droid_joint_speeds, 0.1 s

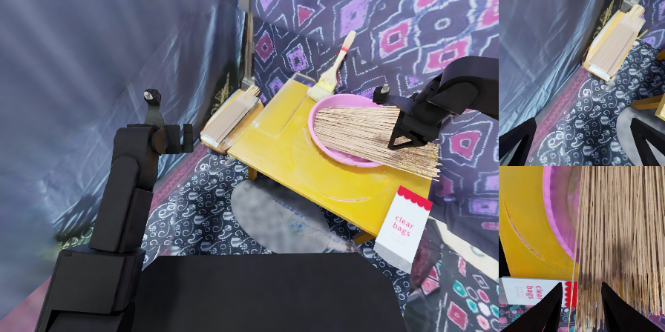R joints -52 58 66 -90 -65 27 74, 525 -323 389, 5 6 -100, 84 -54 1, 39. L joints 9 -11 -7 100 9 8 -65, 579 226 342, 66 0 -75, -1 -100 0, 99. Torso joints 300. Base. Camera 218 26 805, 50 -1 -86, -2 -100 0

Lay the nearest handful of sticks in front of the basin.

[0.27, 0.00, -0.07, 0.07, 0.20, 0.10, -0.67, 0.61, 0.00, 0.00, 0.00, 0.00, 0.00, 0.00, 0.00, 0.00, 0.000, 0.000, 0.000, 0.00]
